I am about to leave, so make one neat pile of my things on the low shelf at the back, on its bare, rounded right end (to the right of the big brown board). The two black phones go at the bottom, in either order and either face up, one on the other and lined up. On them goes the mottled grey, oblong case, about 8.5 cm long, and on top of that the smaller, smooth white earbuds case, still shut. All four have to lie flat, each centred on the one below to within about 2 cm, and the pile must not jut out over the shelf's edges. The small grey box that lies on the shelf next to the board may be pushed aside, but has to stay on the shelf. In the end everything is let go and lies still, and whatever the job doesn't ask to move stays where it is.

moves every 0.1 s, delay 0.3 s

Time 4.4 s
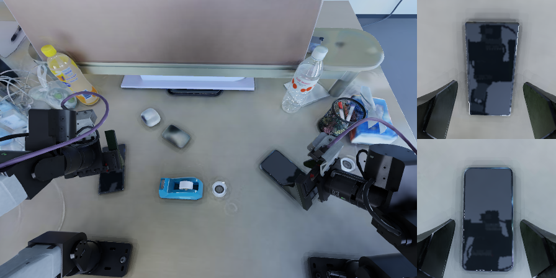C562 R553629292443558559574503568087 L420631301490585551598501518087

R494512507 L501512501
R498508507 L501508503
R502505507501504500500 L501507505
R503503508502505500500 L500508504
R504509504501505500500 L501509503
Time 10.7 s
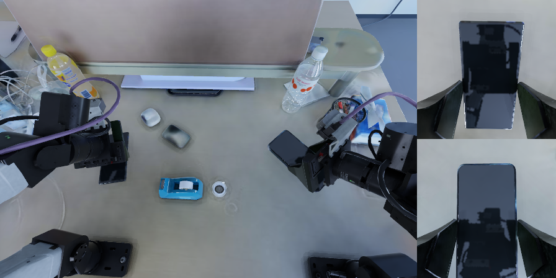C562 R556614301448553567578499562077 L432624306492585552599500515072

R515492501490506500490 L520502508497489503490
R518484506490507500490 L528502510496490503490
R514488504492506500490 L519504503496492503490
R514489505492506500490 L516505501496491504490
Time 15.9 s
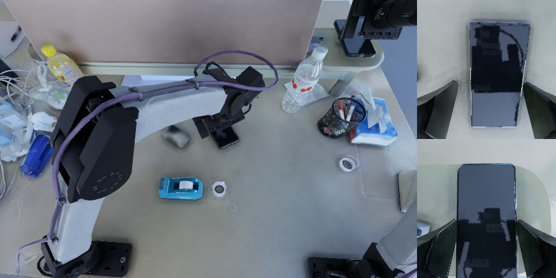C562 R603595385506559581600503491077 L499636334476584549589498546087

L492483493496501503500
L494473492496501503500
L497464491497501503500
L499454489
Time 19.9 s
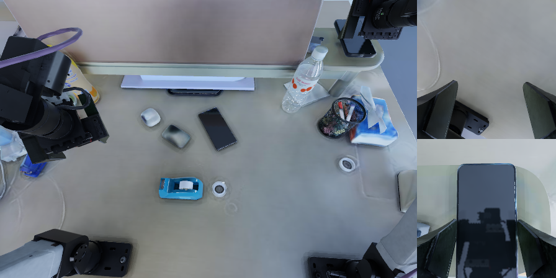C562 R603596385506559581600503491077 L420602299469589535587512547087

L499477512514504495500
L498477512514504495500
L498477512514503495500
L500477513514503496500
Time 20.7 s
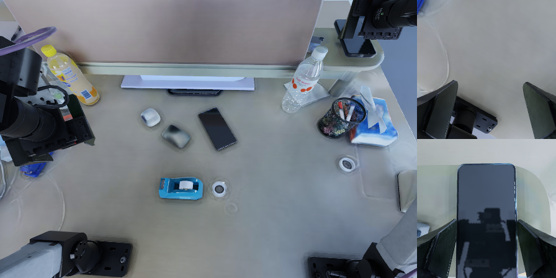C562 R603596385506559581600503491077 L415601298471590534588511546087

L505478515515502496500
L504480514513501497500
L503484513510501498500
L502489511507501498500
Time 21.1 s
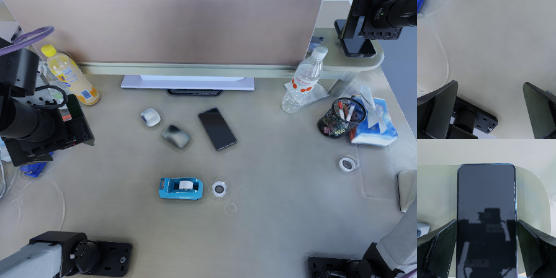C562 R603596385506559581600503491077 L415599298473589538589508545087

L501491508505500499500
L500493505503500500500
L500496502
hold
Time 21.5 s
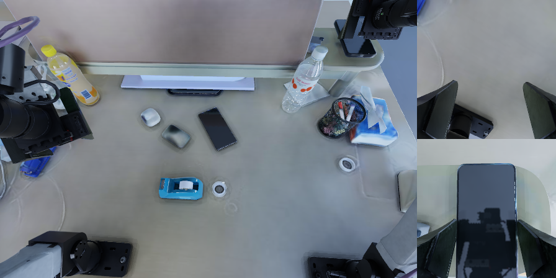C562 R603596385506559581600503491077 L416597301475586545589503545087

hold
hold
R498504501500499500490
R497507502
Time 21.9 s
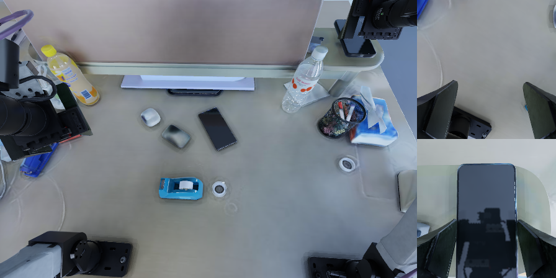C562 R603596385506559581600503491077 L416596302475585546589502545087

R497508503
R498507504
R498506505
R498508504
R498507504
R498503504
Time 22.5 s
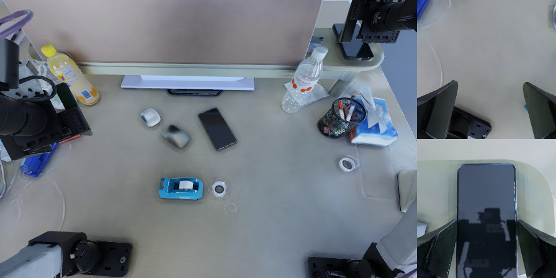C562 R603599385506560580600503491077 L416596302475585546589502545087

R498498505503499499490
R498497505503499499490
R498496504
R498496504
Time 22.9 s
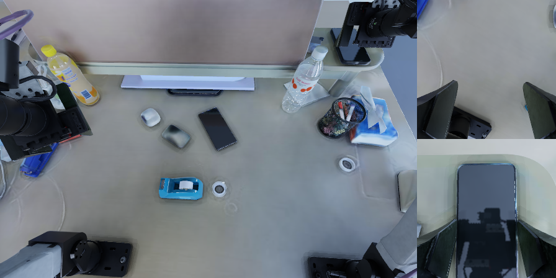C562 R603602385506560580600503491077 L416596302475585546589502545087

R498496503
R498496503
R498497502
R498498501
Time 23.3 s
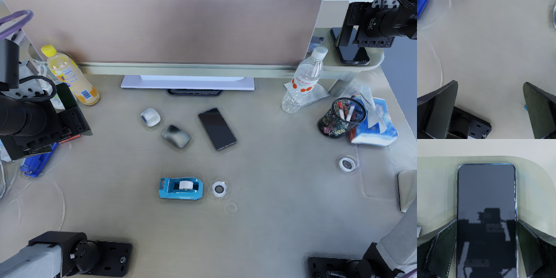C562 R603601385506559580600503491077 L416596302475585546589502545087

R498499501
R498499500
hold
hold
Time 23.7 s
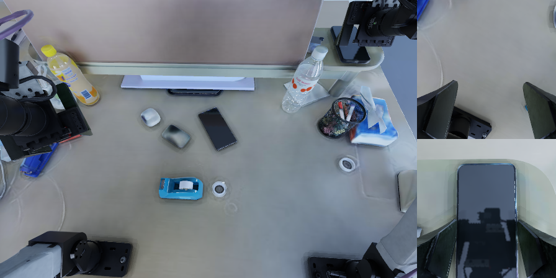C562 R603601386506558581600502491077 L416596302475585546589502545087

hold
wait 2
R500499500500500500514
R500498500500500500511
R500498500500500500509
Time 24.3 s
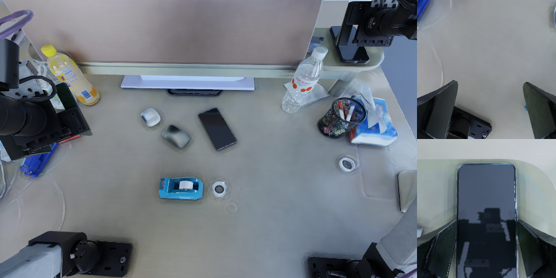C562 R603601386506559581600502491077 L416596302475585546589502545087

R499501497
R499502497
R499502497
R499498497
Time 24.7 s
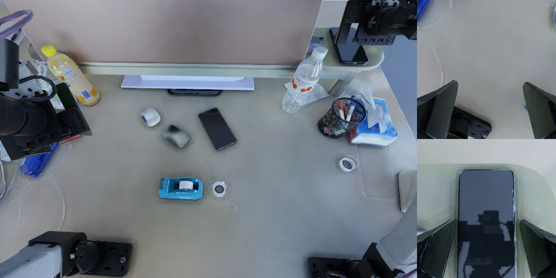C562 R603600387506557582600502491086 L416596302475585546589502545087

R499494497
R499487497
R499481498
R499477495
R499477492497500501500
R497477484496498501500
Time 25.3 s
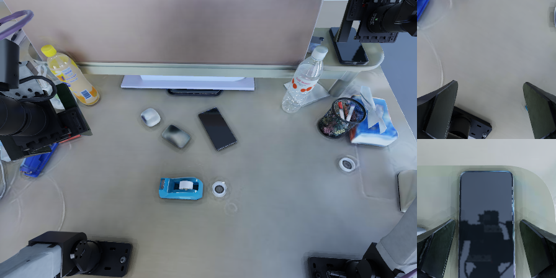C562 R603596387506556582600502491086 L416596302475585546589502545087

R495476477495497501500
R485471462495495501500
R476460452497494501500
R470464449499494501500
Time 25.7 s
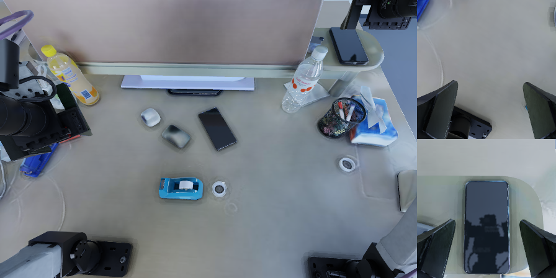C562 R602588385505556582600502492086 L416596301475585546589502545087

R466477452498494501500
R467496458496494502500
R479511473494496502500
R480516475494497502500
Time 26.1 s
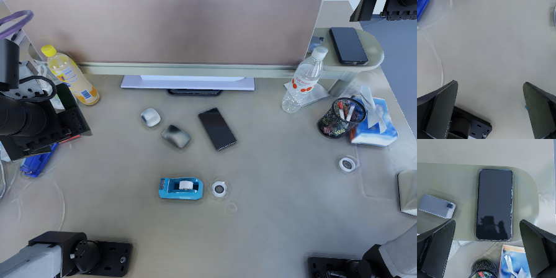C562 R595572371501553584600501498086 L416596301475585546589502545087

R477514472495497501500
R470510465496497501500
R477501475
R479500477501499501500
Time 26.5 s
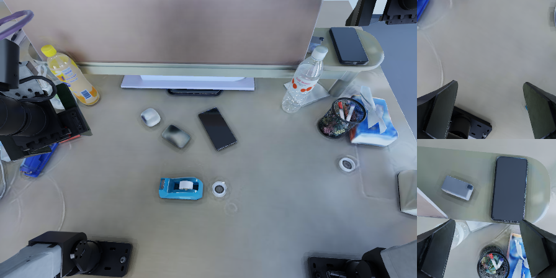C562 R587574363497557582600502503086 L416596301475585546589502545087

R480508477500500501500
R475517472498500501500
R481512482
R481511484500501501500
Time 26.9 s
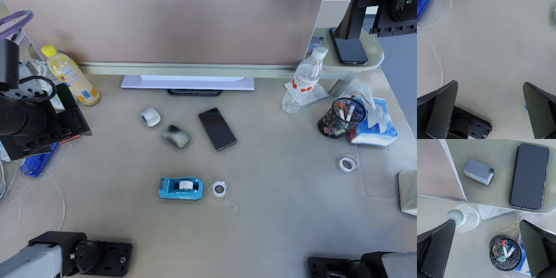C562 R578573353491557582600502509086 L416596301475585546589502545087

R480514485501502501500
R474521479500501501500
R481515486
R483515489501502501500
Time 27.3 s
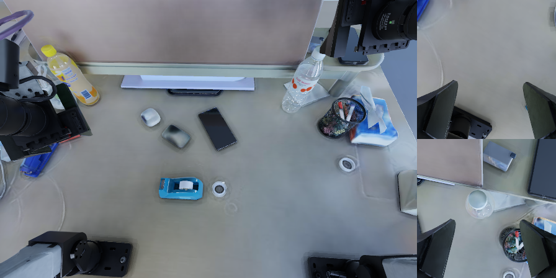C562 R569576346488557581599502514086 L416596301475585546589502545087

R481518491501503501500
R474526486500501500500
R481520490
R483519494501502501500
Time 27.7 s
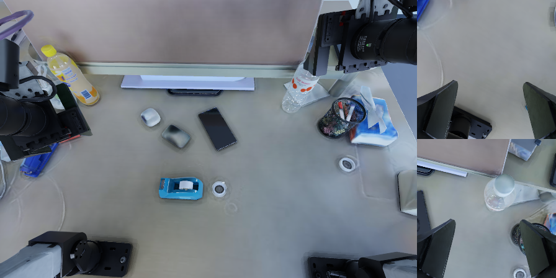C562 R560581340484557580598502518086 L416596301475585546589502545087

R482520496502503501500
R473527492501501501500
R480522495
R482521498501502501500
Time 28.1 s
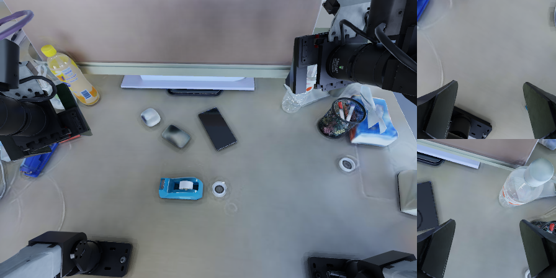C562 R551587336481558579598501522086 L416596301475585546589502545087

R481522501502502501500
R473531498501501501500
R480528499
R481531503499502501500
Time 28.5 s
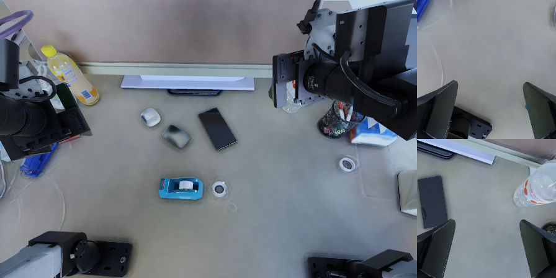C562 R542593333478557579596501526086 L416596301475585546589502545087

R480535505499502500500
R473542503498500500500
R480537502
R480535503499501500500
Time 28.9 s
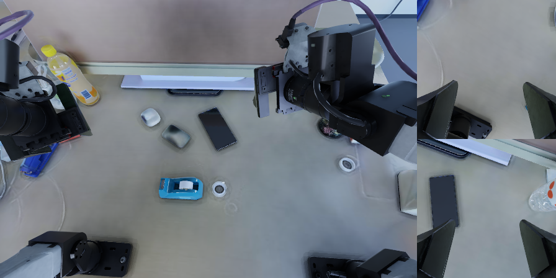C562 R533598332474555579595502530086 L416596301475585546589502545087

R479534504500501500500
R472540503499499500500
R480537502
R481536502498501499500
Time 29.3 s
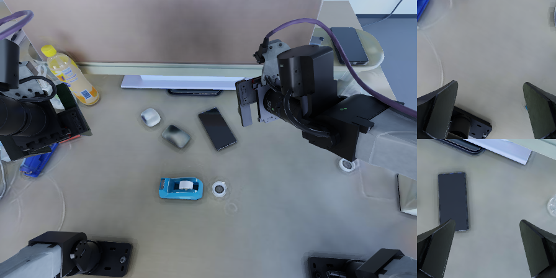C562 R524605331469555578594502535086 L416596301475585546589502545087

R479536502499501499500
R475540502499500499500
R481536501
R485530503499502500500
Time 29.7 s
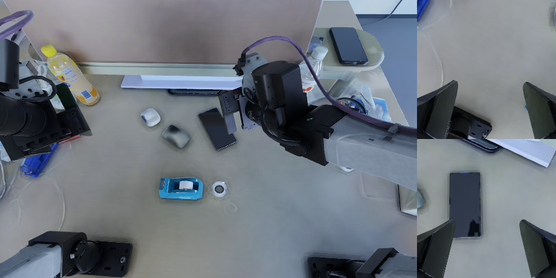C562 R515613331466555576592502540086 L416596301475585546589502545087

R488524504500503500500
R488525503499502500500
R489524503
R491520504
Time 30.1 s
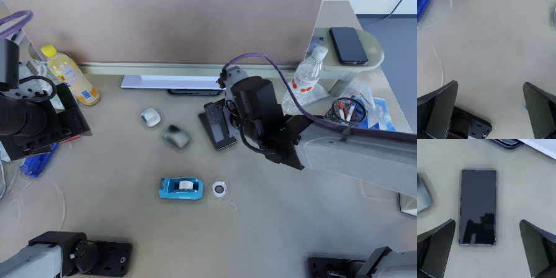C562 R508620330463556574590502544086 L416596301475585546589502545087

R492517505500503500500
R492514506
R493513507
R493513507500503501500
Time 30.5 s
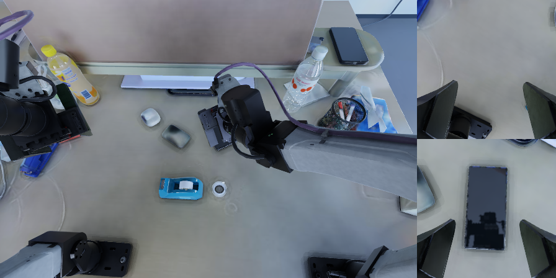C562 R505625329462557573589501545086 L416596301475585546589502545087

R493513507
R495511506500503501500
R497509506500503500500
R498508506500503500500
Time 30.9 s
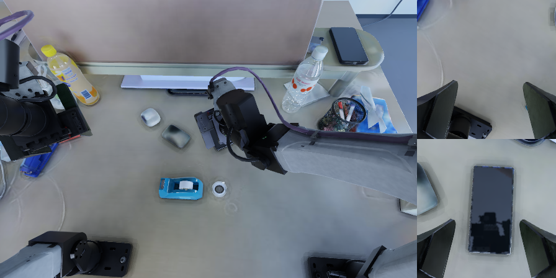C562 R502627329461557573589501546086 L416596301475585546589502545087

R499508506499504500500
R499508506499504500500
R500509505499504500500
R501510503499503499500
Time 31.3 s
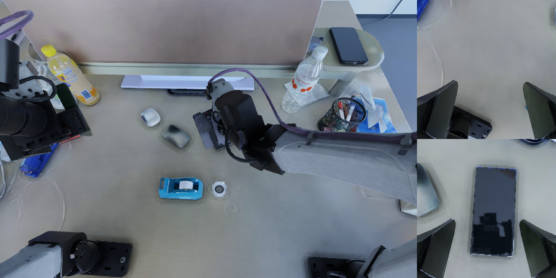C562 R502627329461556573588502547086 L416596301475585546589502545087

R502506502
R501502502
R500499502
hold
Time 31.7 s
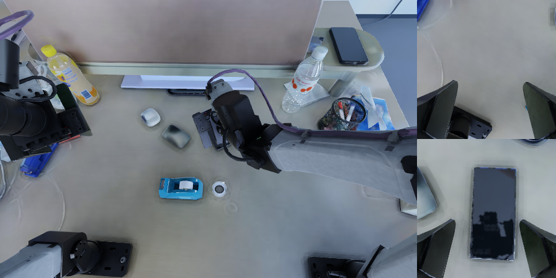C562 R502629330463557573590501544086 L416596301475585546589502545087

hold
hold
hold
R501506506500501500500
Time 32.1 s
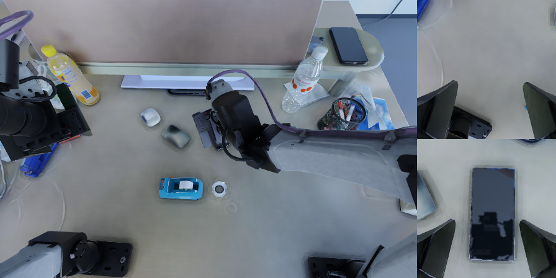C562 R501629330463557574590502544086 L416596301475585546589502545087

R501509511500503500500
R501512514500504500500
R503509512500503500500
R503507509
R503506508
R503505507
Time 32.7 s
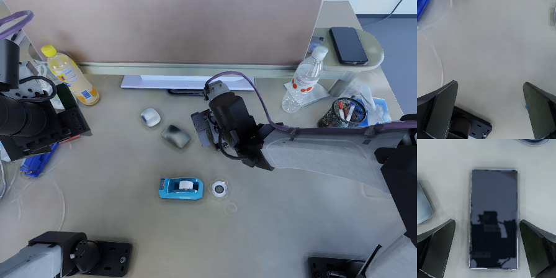C562 R500633332464557574590501543086 L416596301475585546589502545087

R504506506
R504506505
R505508505
R505509504
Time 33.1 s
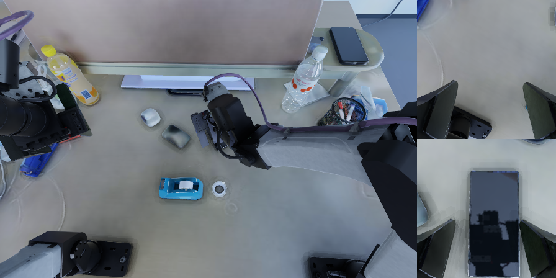C562 R500635333465557574591501542086 L416596301475585546589502545087

R506509502
R507509500
R508509499497501499500
R508509498497501498500
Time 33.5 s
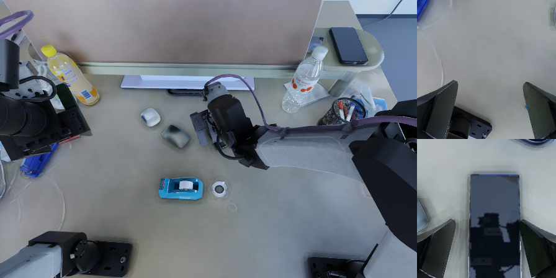C562 R499635335464555576591502542086 L416596301475585546589502545087

R508509498497501498500
R506509497497500498500
R504506496
R502504495
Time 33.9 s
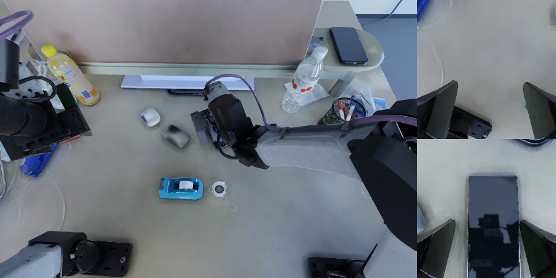C562 R500636336465555576591502541086 L416596301475585546589502545087

R501503495
R501503496
R500502497
R501502497
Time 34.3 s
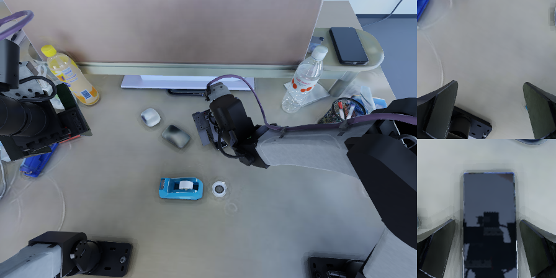C562 R501637335466556575591502540086 L416596301475585546589502545087

R501502497
R501501497
R501501497
R501501497
R501502497
R501502497
R501501497
R501501498
R502501498500500499473
R502501498500500499473
R501501499500500499483
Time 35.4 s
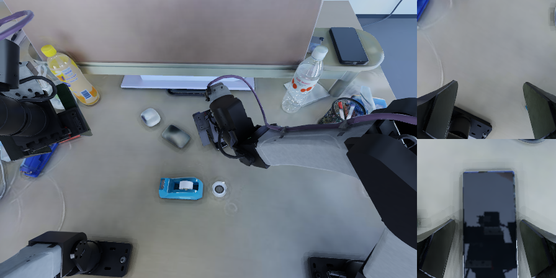C562 R501637335466556575592502540086 L416596301475585546589502545087

R501501500500500499489
R501501500500500499489
R501501500500500499489
R501494500
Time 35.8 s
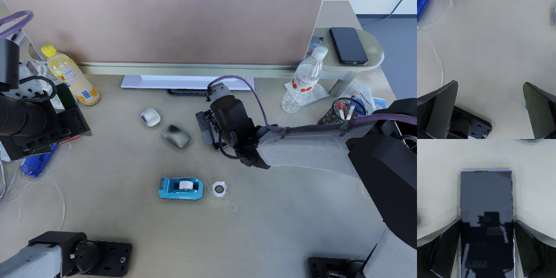C562 R501637335466556575592502540072 L416596301475585546589502545087

R501487500
R501472500
R500457501
R496458504
R491460510505500504490
R486462516508500507490
R485462519509500508490
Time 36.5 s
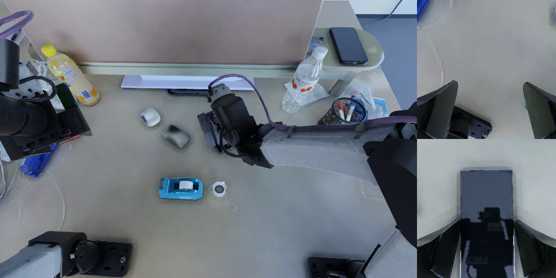C562 R505636331469564571591499540072 L416596301475585546589502545087

R485462519509500508490
R484462518509500508490
R484463518509500508490
R486467516509500508490
